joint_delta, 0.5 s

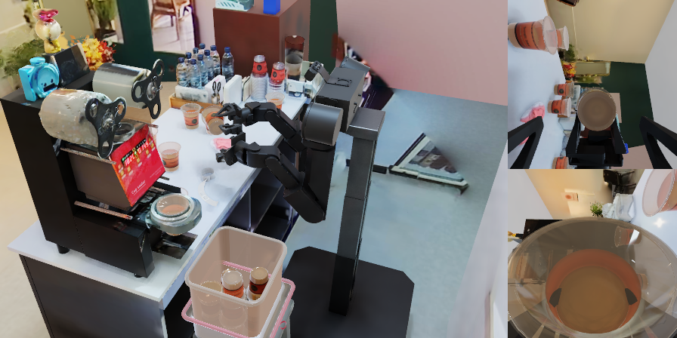R joints -20 -6 22 -116 -91 -46 30, 442 70 219, 60 80 -1, 1 -3 -100, 63. L joints 3 7 10 140 78 52 -43, 380 160 212, 92 -40 -1, 1 0 100, 99. Camera -297 1525 1118, 31 -76 -56, -93 -38 0

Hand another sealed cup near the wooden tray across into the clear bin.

R505507532503465512454459 L511491452479520493564501
